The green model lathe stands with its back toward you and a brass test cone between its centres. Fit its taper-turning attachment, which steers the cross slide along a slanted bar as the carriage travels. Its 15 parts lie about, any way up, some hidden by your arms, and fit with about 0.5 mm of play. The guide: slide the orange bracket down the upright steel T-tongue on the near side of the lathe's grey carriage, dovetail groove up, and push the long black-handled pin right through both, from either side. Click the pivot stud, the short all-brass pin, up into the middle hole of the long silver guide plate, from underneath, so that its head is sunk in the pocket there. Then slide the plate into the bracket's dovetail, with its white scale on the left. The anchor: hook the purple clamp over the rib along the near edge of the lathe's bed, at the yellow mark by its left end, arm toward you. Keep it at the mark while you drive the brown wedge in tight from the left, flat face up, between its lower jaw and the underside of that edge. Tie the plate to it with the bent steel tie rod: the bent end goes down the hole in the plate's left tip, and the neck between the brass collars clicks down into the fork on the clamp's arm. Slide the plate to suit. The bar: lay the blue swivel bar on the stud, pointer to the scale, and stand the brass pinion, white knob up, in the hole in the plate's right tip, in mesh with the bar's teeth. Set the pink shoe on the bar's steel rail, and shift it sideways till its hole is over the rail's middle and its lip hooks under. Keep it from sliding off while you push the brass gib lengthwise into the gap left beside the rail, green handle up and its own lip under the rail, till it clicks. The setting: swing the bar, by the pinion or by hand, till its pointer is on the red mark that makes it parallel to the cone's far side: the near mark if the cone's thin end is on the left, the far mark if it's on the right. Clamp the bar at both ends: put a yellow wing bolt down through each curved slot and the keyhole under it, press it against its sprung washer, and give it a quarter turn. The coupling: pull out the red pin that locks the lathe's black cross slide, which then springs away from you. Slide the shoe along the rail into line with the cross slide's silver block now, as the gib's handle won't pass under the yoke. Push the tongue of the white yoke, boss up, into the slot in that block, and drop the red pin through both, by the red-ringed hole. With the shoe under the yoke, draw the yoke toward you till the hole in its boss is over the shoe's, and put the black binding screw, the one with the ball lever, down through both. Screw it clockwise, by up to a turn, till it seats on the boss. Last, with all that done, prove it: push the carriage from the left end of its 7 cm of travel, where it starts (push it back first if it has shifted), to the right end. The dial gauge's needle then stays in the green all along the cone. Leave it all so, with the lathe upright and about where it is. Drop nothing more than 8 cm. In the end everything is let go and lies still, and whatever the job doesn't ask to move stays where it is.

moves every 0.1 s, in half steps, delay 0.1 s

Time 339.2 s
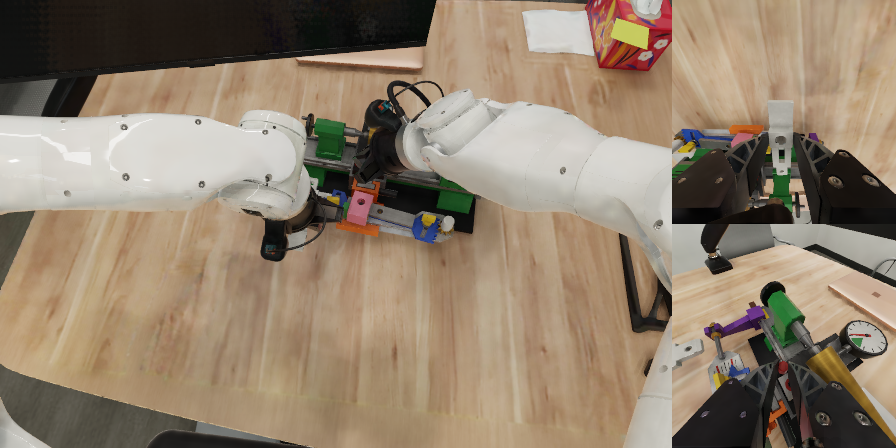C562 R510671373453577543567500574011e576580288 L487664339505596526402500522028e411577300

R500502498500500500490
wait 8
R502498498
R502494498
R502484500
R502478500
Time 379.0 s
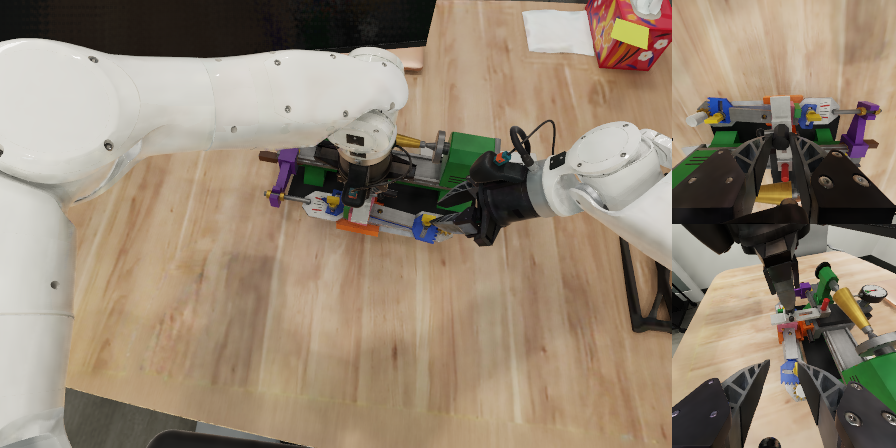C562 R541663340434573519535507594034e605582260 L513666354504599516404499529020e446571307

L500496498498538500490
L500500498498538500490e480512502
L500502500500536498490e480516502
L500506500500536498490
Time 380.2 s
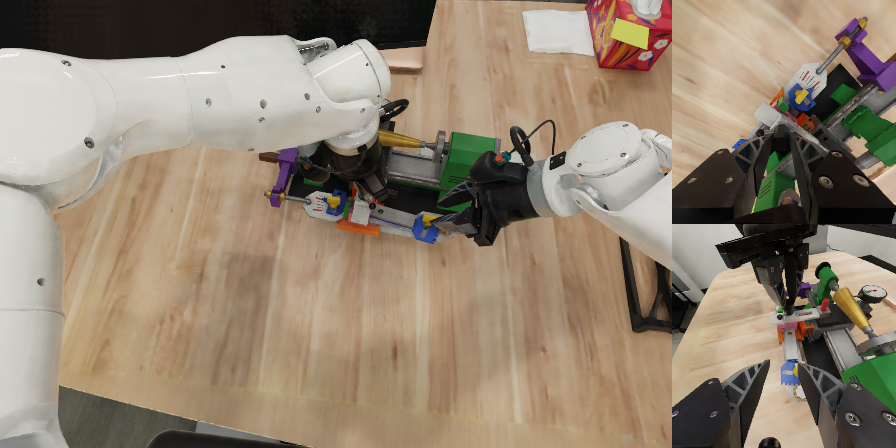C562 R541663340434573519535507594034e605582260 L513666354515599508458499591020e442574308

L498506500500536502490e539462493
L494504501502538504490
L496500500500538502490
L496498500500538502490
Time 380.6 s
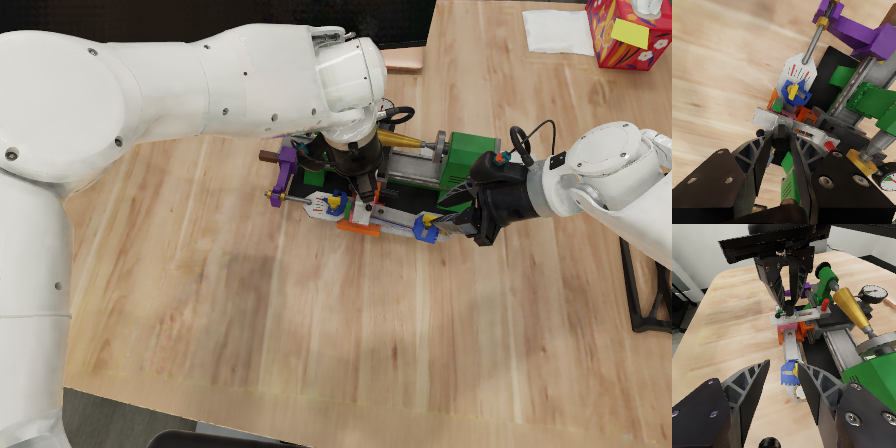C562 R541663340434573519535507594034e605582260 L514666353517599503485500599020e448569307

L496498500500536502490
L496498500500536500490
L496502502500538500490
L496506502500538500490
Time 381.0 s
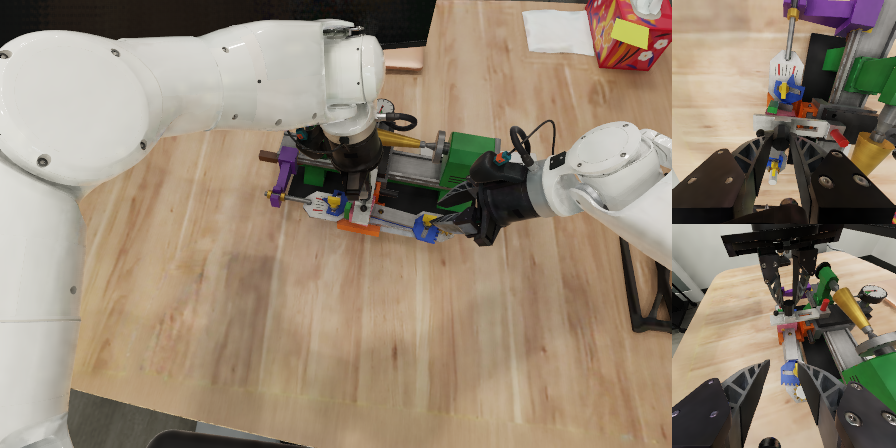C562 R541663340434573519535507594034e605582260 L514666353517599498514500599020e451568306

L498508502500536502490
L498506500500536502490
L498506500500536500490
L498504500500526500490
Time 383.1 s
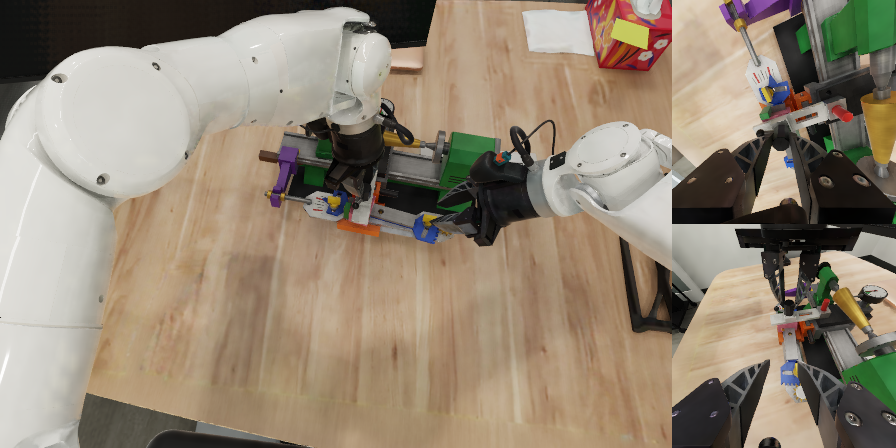C562 R541663340434573519535507594034e605582260 L513666353514599491556500583020e457571306

L500500500500518500500
L500500500500520500500
L500500500500520500500
L500500500500500500500
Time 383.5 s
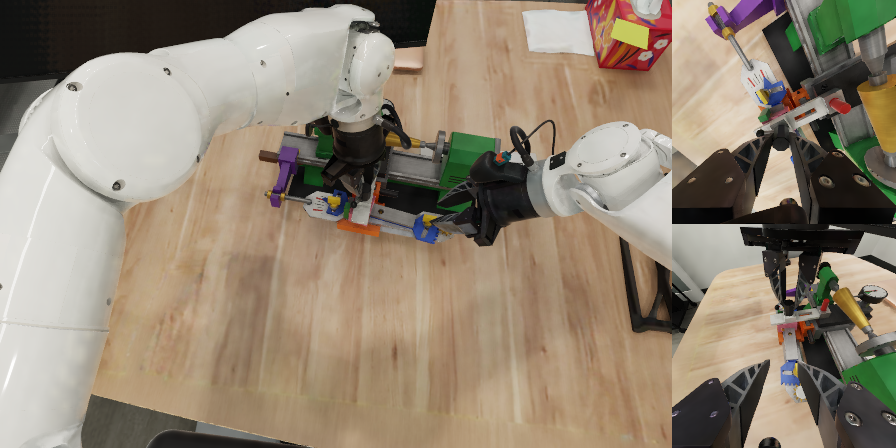C562 R541663340434573519535507594034e605582260 L513666353513599489568500574020e459572306

L500500500500500500500
hold
hold
hold
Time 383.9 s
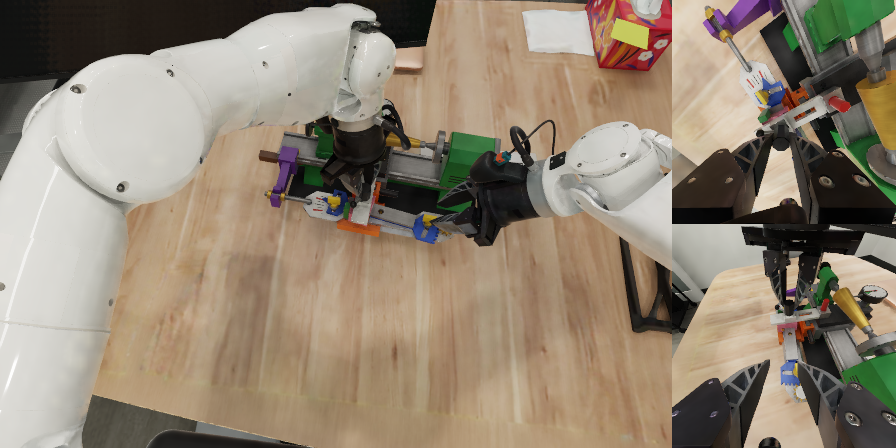C562 R541663340434573519535507594034e605582260 L513666353512599489569500573020e459572306

hold
L500500500500498500514
L500498502500494500512
L500488502500494500508
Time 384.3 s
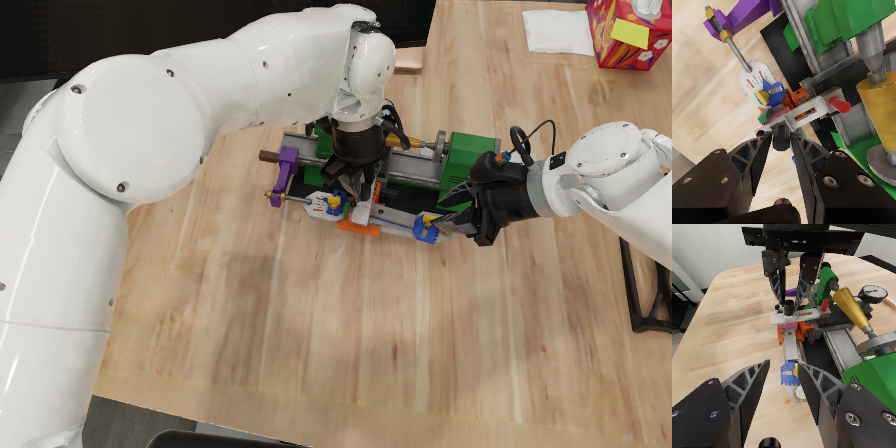C562 R541663340434573519535507594034e605582260 L513667353512599489568500573027e459572306

L498478502
L495456507
L495440509
L497444508
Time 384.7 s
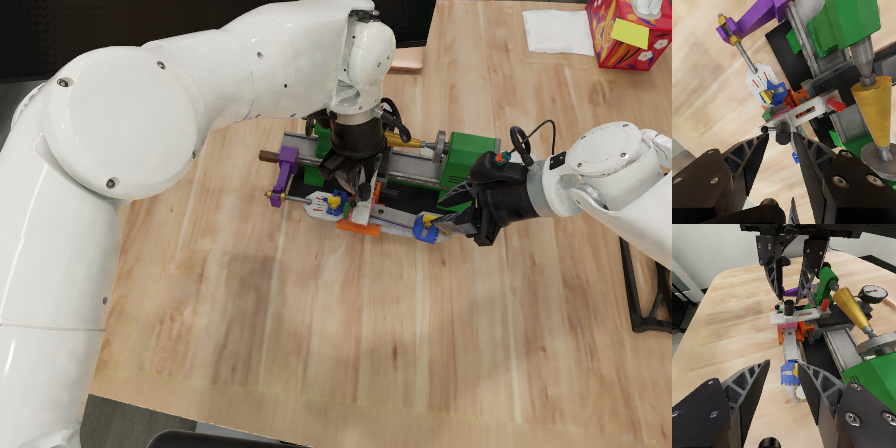C562 R541663340434573519535507594034e605582260 L512661353512599488567501574031e458570306

L499456506
L498476502
L500488504
L500496502
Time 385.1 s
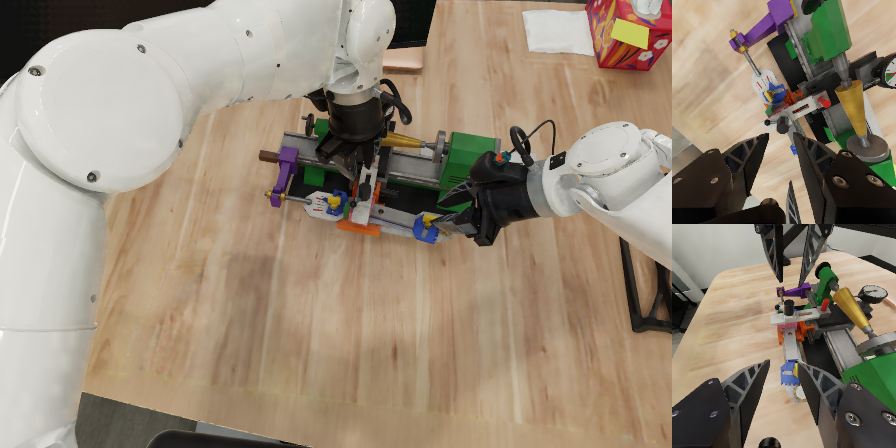C562 R541663340434573519535507594034e605582260 L512655354512599489567500574031e457566305

L502496502
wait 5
R497502508501498496491 L497506506502496498491
R494506515503498494491 L494512513503494496491
R484516536508496483485 L485528522504484487486
R476522551511494474490 L478542531506474483490
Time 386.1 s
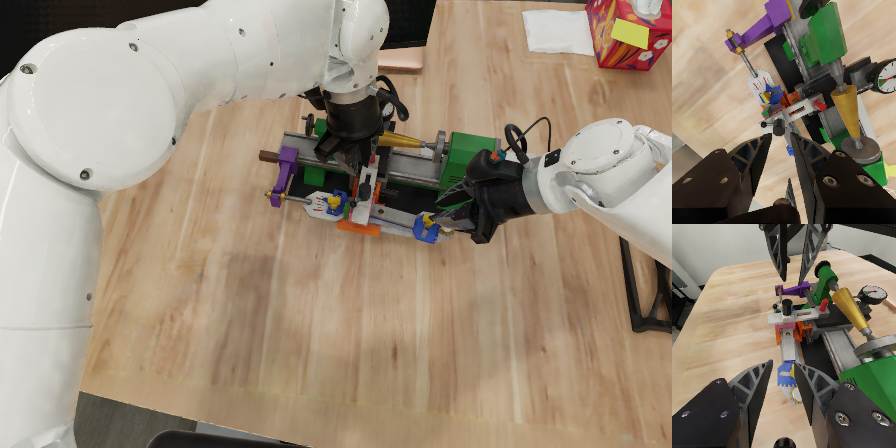C562 R540664342437575520534504594024e604582263 L512656357517598492564496577022e455567305

R463528561516488466487 L470552536507464479488
R460530567519486457492 L472554538509460473493
R456534570517486458489 L468558538509460473490
R454532570517486462494 L470560538507464477494
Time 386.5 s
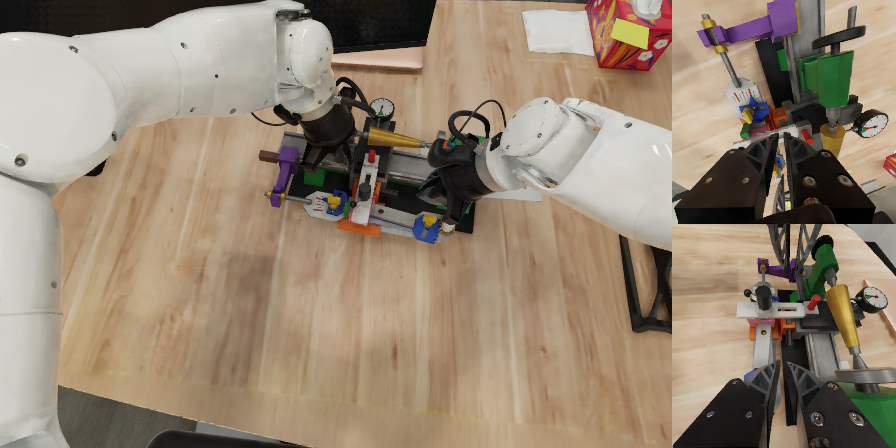C562 R536670355457586527527485595004e594580274 L507665366534594506539480590003e443570307

R460538553511490474500e440524552 L487560526504476485500
R464544535504494487500e454534538 L498558518501486492500
R478540517 L507542509500494496500
R485530506 L508528503
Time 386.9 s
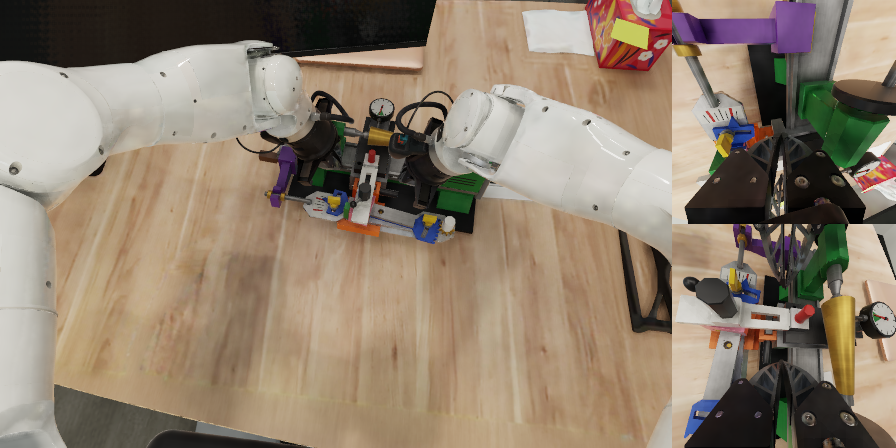C562 R530676366469590531520474595000e583583284 L504676372541590515522474594000e438577308

R492514503 L510512501
R498508500 L504506500
hold
hold
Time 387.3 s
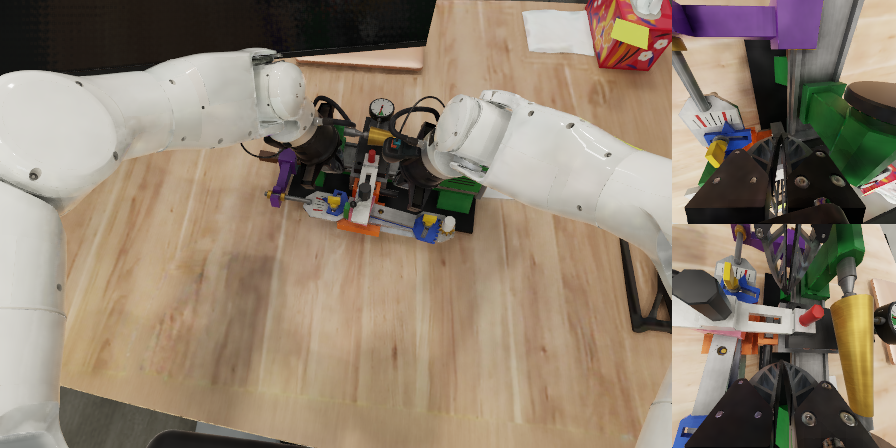C562 R528679366469590531519474595000e581585285 L505678372542590515522474594000e439580308

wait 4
R496504502
R492508503
R492508503
R490506501
R490504503
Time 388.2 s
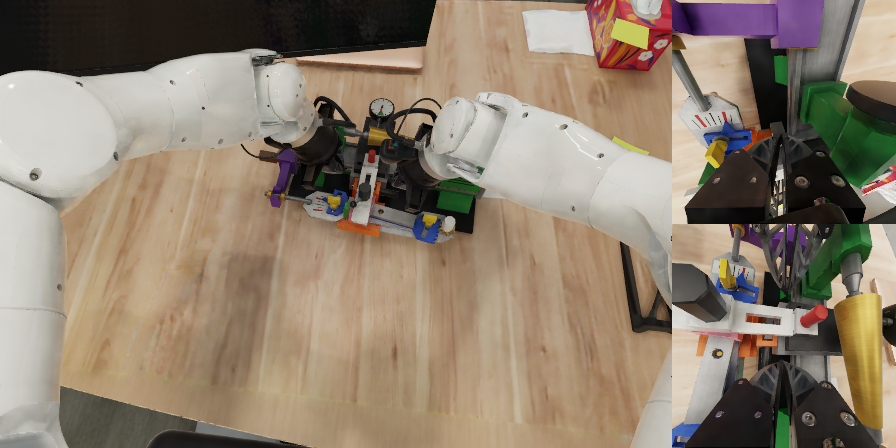C562 R527681367469590531519474595000e580586286 L505678372542590515522474594000e439580308

R490502501
R490500501
R492498501
R492498501
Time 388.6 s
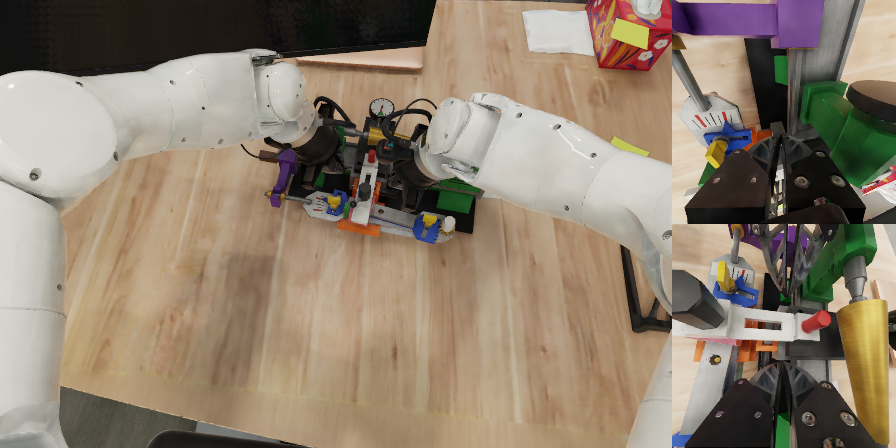C562 R526681367469590531519474595000e579586287 L505678372542590515522474594000e439580308

R492498501
R492498501
R492498501
R492498501
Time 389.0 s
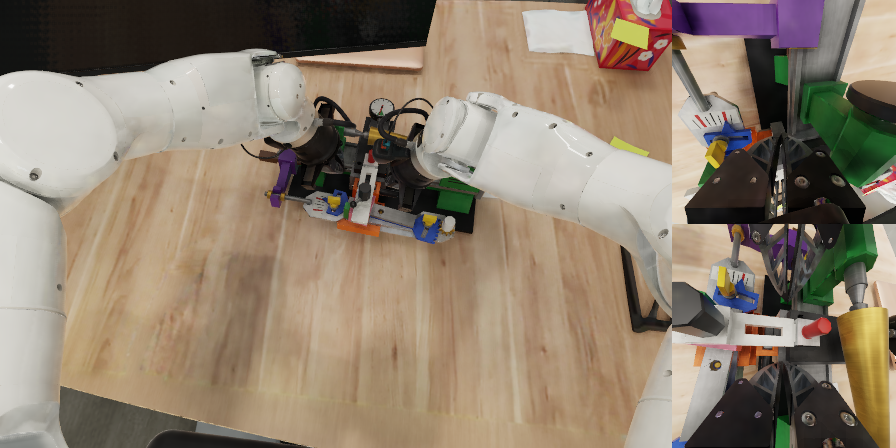C562 R525681367469590531519474595000e578586287 L505678372542590515522474594000e439580308

R494498501
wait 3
R504500500
R510500497
R516500496
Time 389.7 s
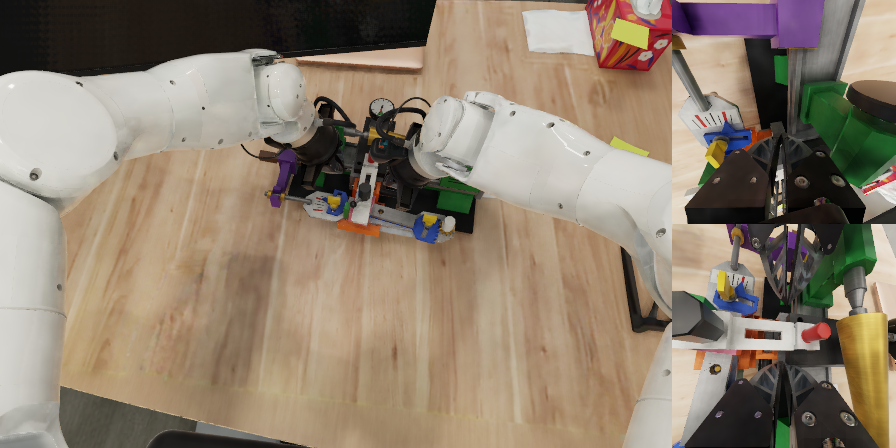C562 R524681367469590531519474595000e578586287 L505678372542590515522474594000e439580308

R520500496
R514498498
R508498501
R504498501
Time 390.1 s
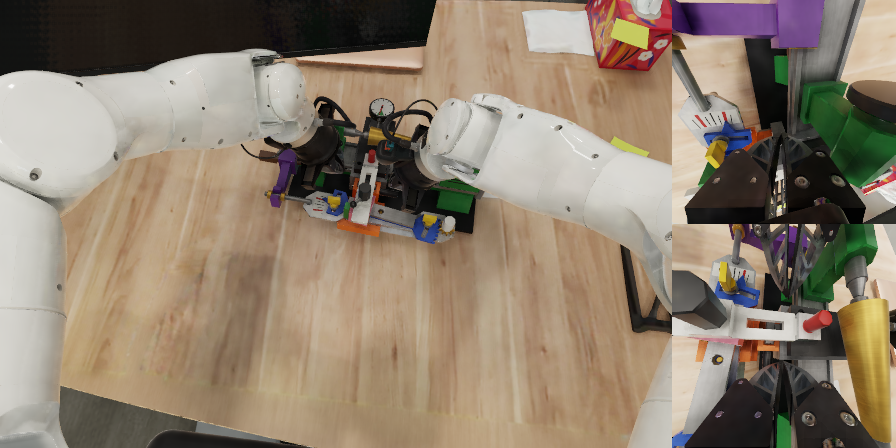C562 R526681367469590531519474595000e580586286 L505678372542590515522474594000e439580308

R504498501
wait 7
R500504502
R502510504
R500512504
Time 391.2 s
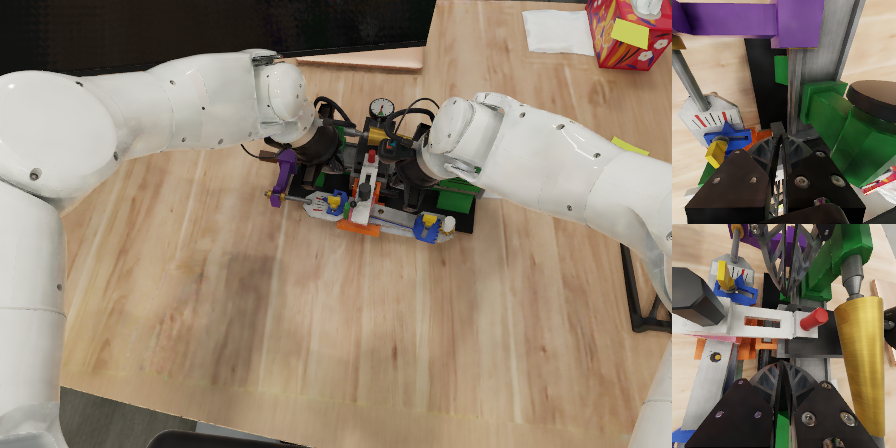C562 R527681368469590531519474595000e580586286 L505678372542590515522474594000e439580308

R496512500
R492508499
R492504499
R490504499
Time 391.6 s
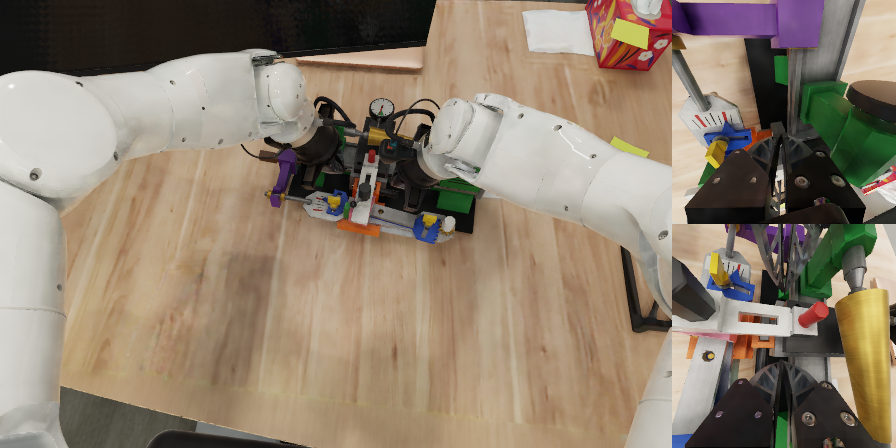C562 R527682368469590531519474595000e579587287 L505678372542590515522474594000e439580308

R490502499
R490502499
R490502499
R490502499
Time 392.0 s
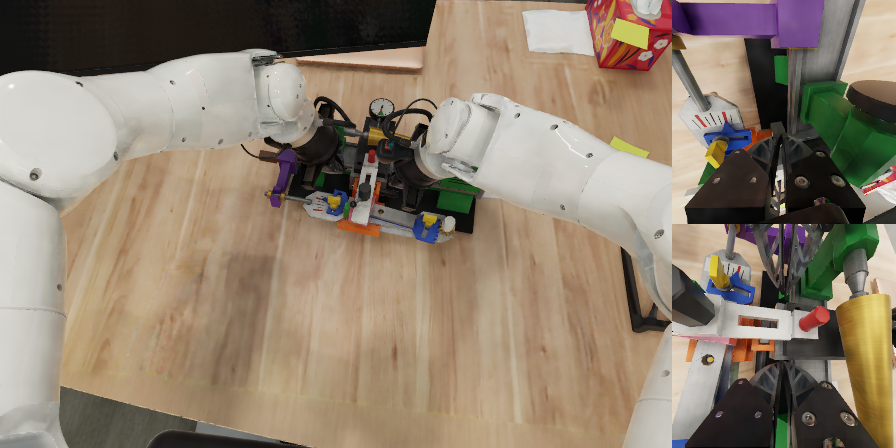C562 R526682368469590531519474595000e578587287 L505678372542590515522474594000e439580308

R490504499
R492502499
R494502499
R494502499
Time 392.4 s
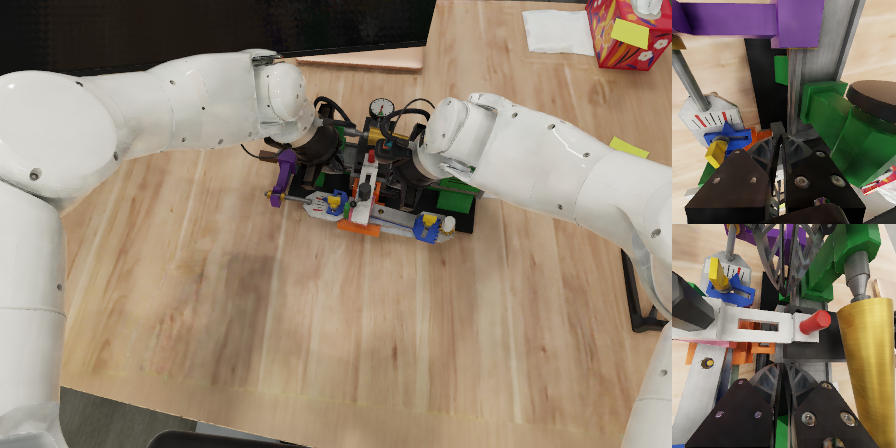C562 R526682368470590531519474595000e578587287 L505678372542590515522474594000e439580308

R494502499
R494502499
R496502499
hold
hold
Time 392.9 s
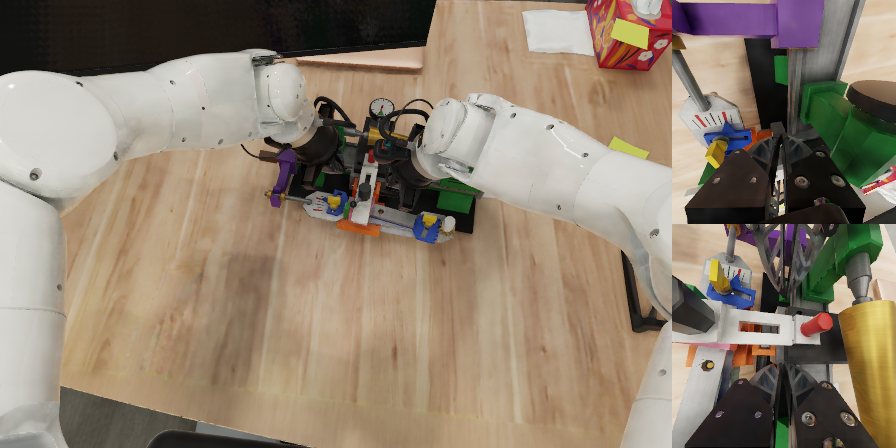C562 R525683368469590531519474595000e578587287 L505678372542590515522474594000e439580308

hold
R498500500
hold
R496500500
hold
R496500502
R496500502
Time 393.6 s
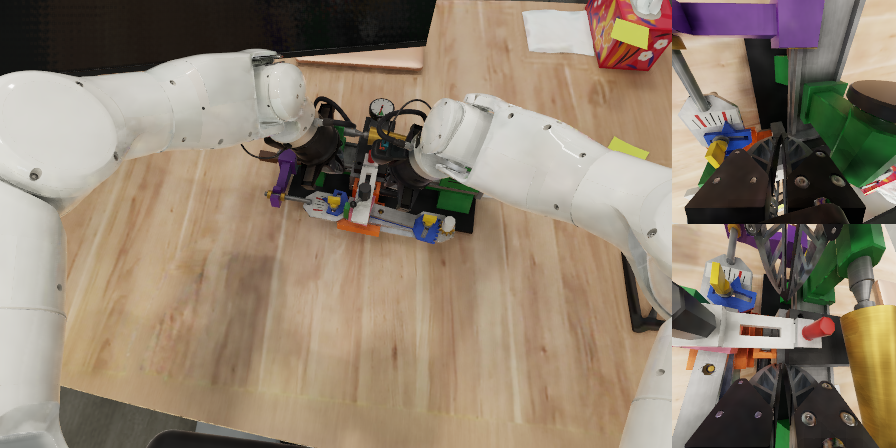C562 R524683368469590531519474595000e577587288 L505678372542590515522474594000e439580308

hold
hold
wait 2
R498500500500498502500
R496498500
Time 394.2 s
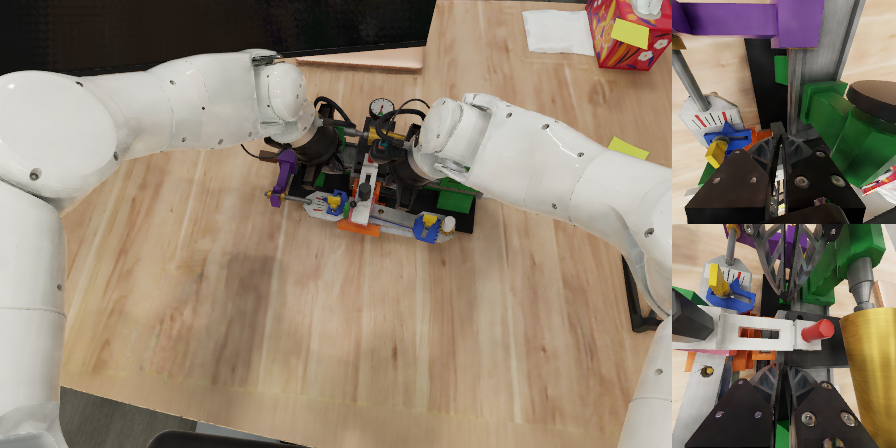C562 R524683368469590531519474595000e577588288 L505678372542590515522474594000e439580308

R494498501
R494498501
R492498499
R490498499
R488498499
R486496500
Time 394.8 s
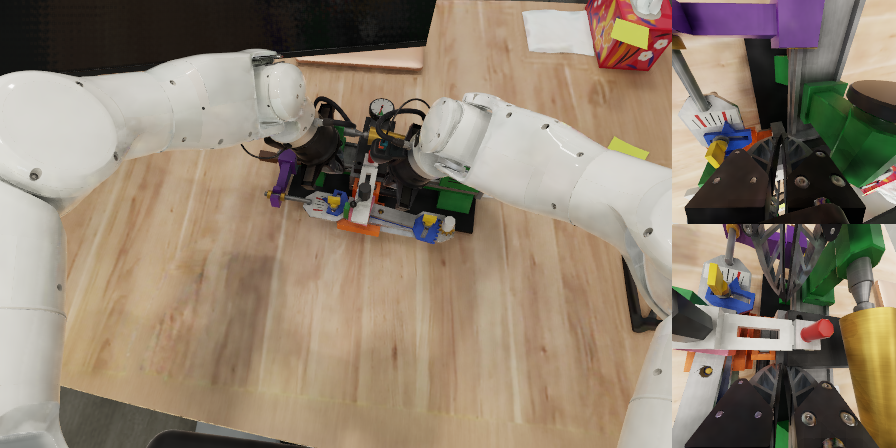C562 R524683369469590531519474595000e577588288 L505678372542590515522474594000e439580308

R488496499
R488496499
R488496499
R490496499
R490496499
R490496499
R490496499
R490498499
R498490496500498504515
R507482491500498504515
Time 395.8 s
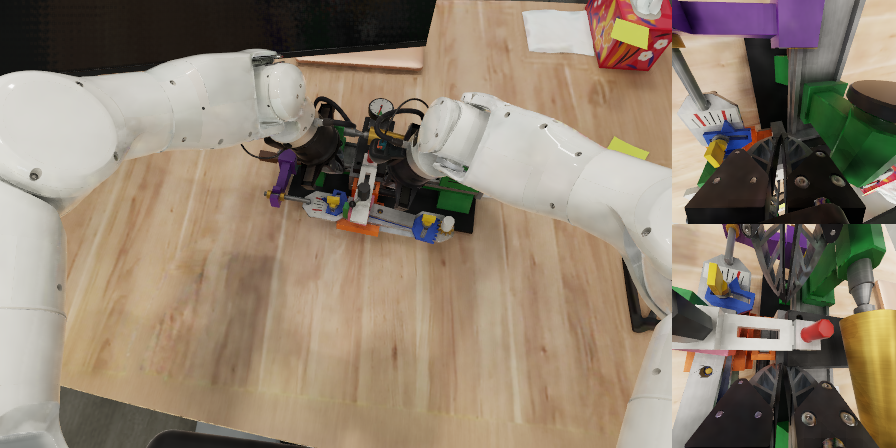C562 R524683368469590531519474595002e577587288 L505678372542590515522474594000e439580308

R534464480500498502525
R559450473500500498516
R584450445495502493523
R593452424493502489516
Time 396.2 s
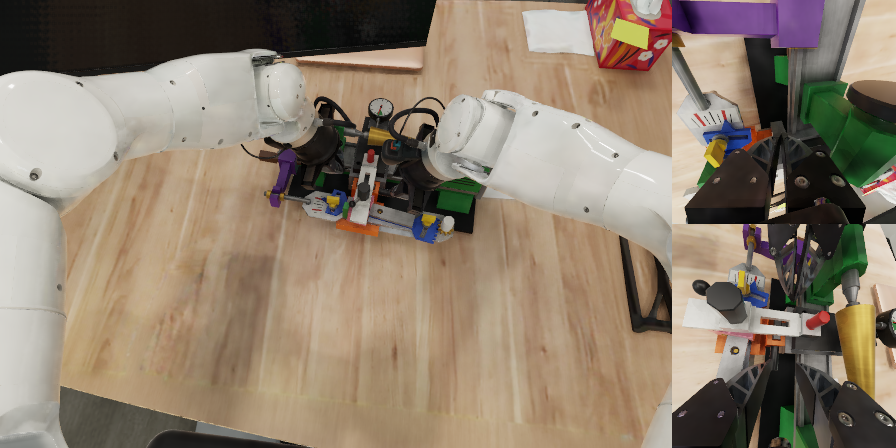C562 R529677362468590528517476596032e584583283 L505678372542590515522474594000e439580308

R596452412490502485523e576460426 L502502502
R596452410488504483515e567466425 L504504501
R590454410486504484522 L504506501
R592456410484504482516 L504506501
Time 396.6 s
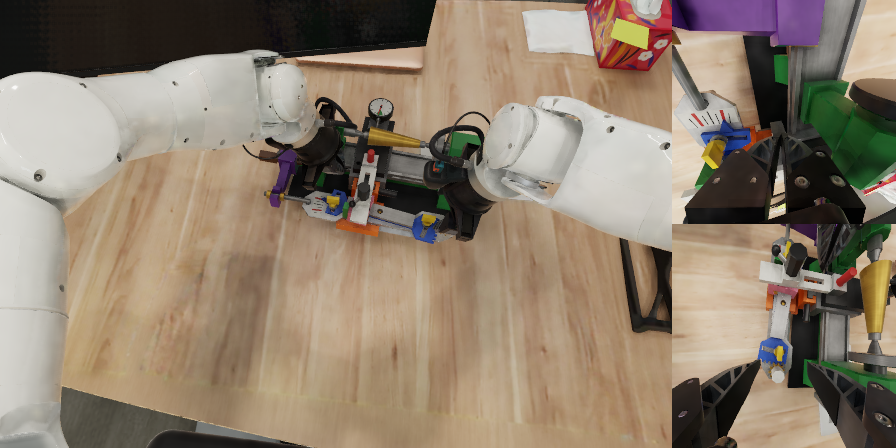C562 R546669343479596519514484598061e597574270 L505679372542590515522474594000e440580309

R588452413486502482514 L506506501
R588452413486502484507 L506506503
R582454415488502485500 L506506503
R579456420490502485500e538498417 L506504501
